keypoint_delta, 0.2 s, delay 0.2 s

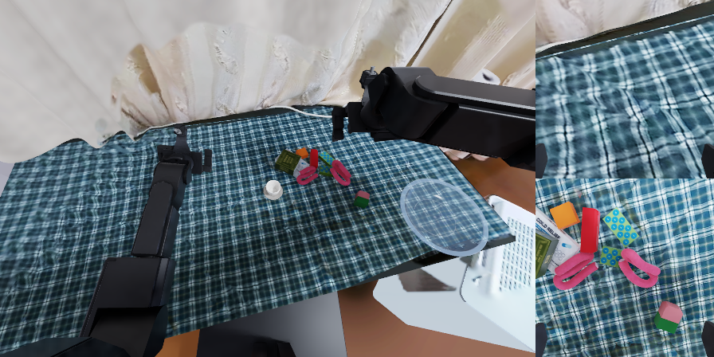R 214 368 326, 1 97 25, 100 -1 0, 99. L -238 511 390, -7 54 84, 99 14 -1, 99. Base. Camera 573, 1 87 50, 100 -1 0

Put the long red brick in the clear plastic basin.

R500500500500500500500500500 B520501507
